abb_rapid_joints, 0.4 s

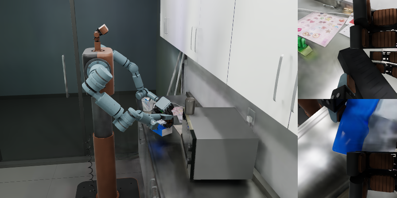R joints 135 -90 -4 40 -95 -20 -29, 434 -29 89, -17 -12 -98, -93 -31 20, 90, tips -69 -57 117, -102 -166 116, -74 -170 115, -14 -82 62, 5 -92 53. L joints -142 -83 -98 -36 -114 -62 19, 524 246 64, 21 46 -86, 84 -54 -9, 51, tips -68 73 107, -83 141 115, -56 143 113, -12 82 61, 8 92 53. Camera 79 -1831 992, 13 93 -34, 99 -14 0
T_ROB_R: MoveAbsJ [134.9,-90.4,-4.2,39.9,-95.1,-20.0,-28.8], vmax, fine, tool0;
T_ROB_R: g_MoveTo 89.8;
T_ROB_R: Set_thumb [-68.6,-57.4,116.7];
T_ROB_R: Set_index [-102.0,-166.4,115.7];
T_ROB_R: Set_middle [-73.6,-170.3,114.5];
T_ROB_R: Set_ring [-14.2,-81.7,61.6];
T_ROB_R: Set_little [5.4,-92.0,53.1];
T_ROB_L: MoveAbsJ [-142.4,-82.9,-97.6,-36.0,-114.1,-62.0,18.7], vmax, fine, tool0;
T_ROB_L: g_MoveTo 51.3;
T_ROB_L: Set_thumb [-68.3,72.7,107.2];
T_ROB_L: Set_index [-83.0,141.0,115.2];
T_ROB_L: Set_middle [-55.8,143.0,112.5];
T_ROB_L: Set_ring [-12.1,82.4,61.1];
T_ROB_L: Set_little [8.3,91.7,53.0];

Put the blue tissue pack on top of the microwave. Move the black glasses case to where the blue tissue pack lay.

T_ROB_R: MoveAbsJ [123.9,-83.3,13.8,64.8,-78.5,-23.5,-64.5], vmax, fine, tool0;
T_ROB_R: g_MoveTo 77.5;
T_ROB_R: Set_thumb [-69.0,-57.5,116.8];
T_ROB_R: Set_index [-102.2,-166.8,115.6];
T_ROB_R: Set_middle [-73.8,-170.7,114.5];
T_ROB_R: Set_little [5.4,-91.9,52.8];
T_ROB_L: MoveAbsJ [-143.8,-87.6,-99.4,-42.9,-122.0,-59.9,27.7], vmax, fine, tool0;
T_ROB_L: g_MoveTo 36.7;
T_ROB_L: Set_thumb [-68.4,72.7,107.2];
T_ROB_L: Set_index [-83.2,141.4,115.2];
T_ROB_L: Set_middle [-55.9,143.3,112.6];
T_ROB_L: Set_ring [-12.1,82.3,61.0];
T_ROB_L: Set_little [8.3,91.6,52.8];
